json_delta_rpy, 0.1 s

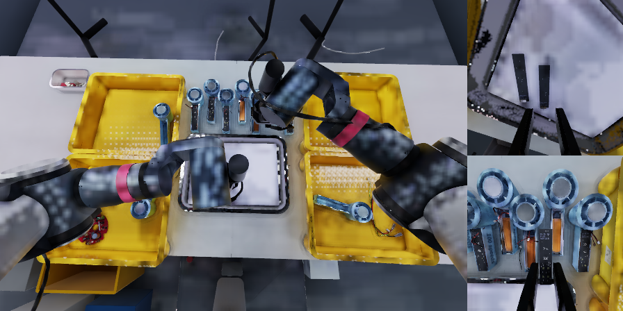R 433 -116 76, 30 1 -96, 1 -100 -1, 19. L 201 36 52, 0 0 -100, 54 -84 0, 29. Camera 137 -11 622, 28 1 -96, 3 -100 0

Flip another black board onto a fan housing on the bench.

{"right": {"position": {"x": 2.6, "y": -2.0, "z": -2.1}, "grip": 0.00}}
